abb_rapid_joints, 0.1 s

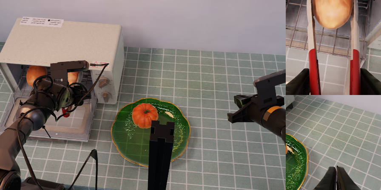R joints 24 46 -33 -1 25 1, 242 -181 242, 74 35 -57, 42 -91 -1, 0. L joints -7 66 -38 12 34 -24, 279 286 163, 55 8 -83, 13 -99 -1, 45. Camera -249 37 926, 58 4 -81, 6 -100 0
T_ROB_R: MoveAbsJ [23.7,45.6,-32.7,-0.6,25.2,0.7], vmax, fine, tool0;
T_ROB_R: g_MoveTo 0.0;
T_ROB_L: MoveAbsJ [-7.4,65.7,-38.1,11.8,34.0,-24.4], vmax, fine, tool0;
T_ROB_L: g_MoveTo 45.5;

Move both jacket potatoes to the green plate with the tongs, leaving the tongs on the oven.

T_ROB_L: MoveAbsJ [-11.6,54.3,-31.7,12.8,40.4,-27.1], vmax, fine, tool0;
T_ROB_L: g_MoveTo 0.0;
